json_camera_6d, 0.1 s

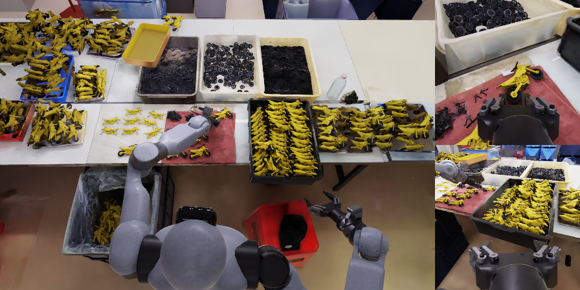R 409 213 1113, -29 -36 88, 94 -29 19, 90. L -5 -151 1532, 29 -20 93, 90 38 -20, 33. Camera 1274, 1 -49 -87
{"right": {"position": [0.409, 0.213, 1.113], "rotation": [-0.185, -0.886, -0.425, 0.939, -0.288, 0.190], "gripper": 0.090}, "left": {"position": [-0.005, -0.151, 1.532], "rotation": [0.315, -0.903, -0.294, 0.903, 0.380, -0.200], "gripper": 0.033}}

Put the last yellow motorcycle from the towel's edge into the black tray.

{"right": {"position": [0.409, 0.213, 1.113], "rotation": [-0.185, -0.886, -0.425, 0.939, -0.288, 0.190], "gripper": 0.090}, "left": {"position": [-0.004, -0.171, 1.498], "rotation": [0.311, -0.904, -0.295, 0.904, 0.377, -0.201], "gripper": 0.018}}
